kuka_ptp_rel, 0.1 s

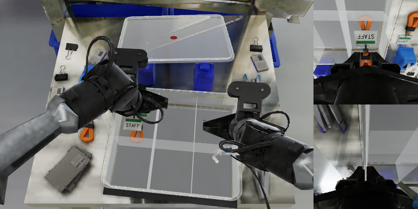R joints 39 90 -47 -43 35 76, 316 -153 67, 56 -4 -82, 7 100 0, 3. L joints -39 102 -78 13 55 -41, 341 80 99, 35 -2 -94, 6 100 0, 20. Camera 7 -14 705, 49 6 -87, 4 -100 -5

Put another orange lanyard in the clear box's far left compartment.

R: GRIP(0.0)
L: PTP_REL {A1 -0.03, A2 0.87, A3 2.13, A4 0.65, A5 -2.99, A6 -1.01}
L: GRIP(8.8)
